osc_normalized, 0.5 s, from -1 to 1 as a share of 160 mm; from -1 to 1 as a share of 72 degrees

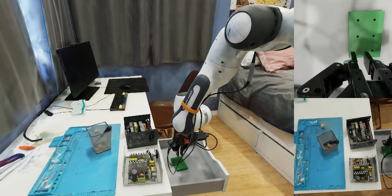R 560 14 -96, -1 1 -100, 23 97 1, 15. Camera -1 456 535, 83 -38 -40, -43 -90 -2

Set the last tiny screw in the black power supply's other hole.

[0.002, 0.001, -0.070, 0.000, 0.000, 0.000, 0.66]
